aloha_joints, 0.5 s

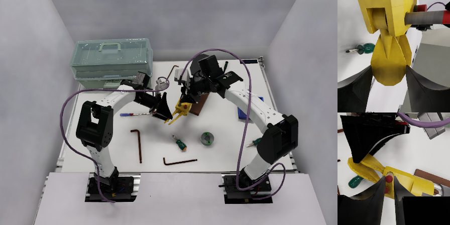R joints 29 95 87 -42 -41 -38, 314 -18 228, 12 81 -58, 99 -13 2, 12. L joints -21 107 76 -44 64 -4, 266 41 153, -21 -88 -43, -31 -36 88, 51. Camera -167 25 946, 50 2 -87, -1 -100 -2
[-0.364, 1.860, 1.326, -0.774, 1.117, -0.061, 0.63, 0.509, 1.656, 1.522, -0.727, -0.710, -0.664, 0.15]

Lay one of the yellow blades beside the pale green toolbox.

[-0.356, 1.856, 1.320, -0.774, 1.116, -0.065, 0.12, 0.353, 1.517, 1.486, -1.057, -0.677, -0.842, 0.00]
